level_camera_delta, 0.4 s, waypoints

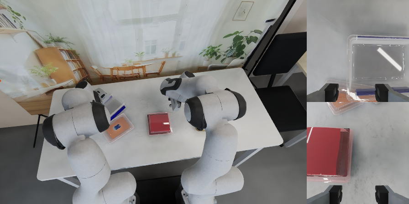R 95 1055 694, -34 94 -4, -11 0 99, 41. L -383 1050 642, 8 99 7, 65 -10 75, 45. Camera 1182, -2 83 55, 100 2 0

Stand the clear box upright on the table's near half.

R500500500500500500501 L487561499502500500499
